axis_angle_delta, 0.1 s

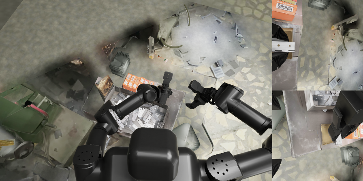R 423 -270 134, 22 36 -91, 87 -50 1, 91. L 508 -127 85, 50 -17 -85, -30 -96 2, 23. Camera 17 45 1310, 36 1 -93, 1 -100 -1

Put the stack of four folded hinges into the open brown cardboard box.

right position: 0.0 0.0 0.0; rotation: 0.37 0.75 0.55 0.1; gripper: 9.0
left position: 0.2 -0.2 -0.3; rotation: 0.43 -0.41 -0.81 1.3; gripper: 1.7
